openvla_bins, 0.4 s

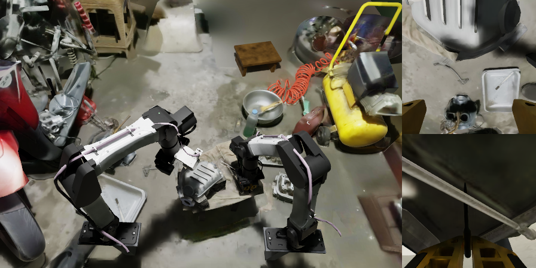R 197 219 1023, 8 75 66, 99 -15 5, 5. L -90 91 876, 7 52 85, -45 78 -44, 78. Camera 985, 2 -56 -83

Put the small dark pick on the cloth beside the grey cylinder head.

132 126 107 129 127 130 0 128 128 128 128 128 128 213
